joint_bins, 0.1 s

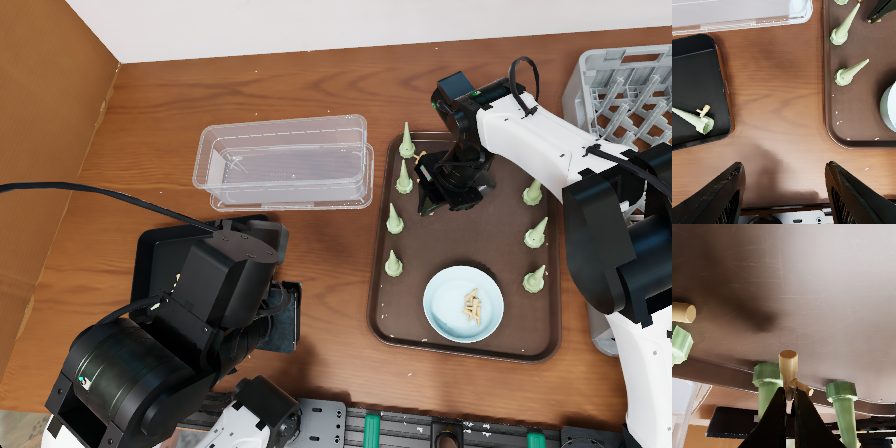R joints 30 134 105 -61 -32 87, 354 41 49, -24 46 -85, -85 -52 -4, 4. L joints -29 45 64 -83 -12 -23, 150 205 249, 50 -3 -87, -6 -100 0, 43. Camera 40 24 754, 37 22 -91, 10 -98 -19

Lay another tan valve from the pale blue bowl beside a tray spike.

128 128 128 127 128 128 0 128 128 128 128 128 128 120
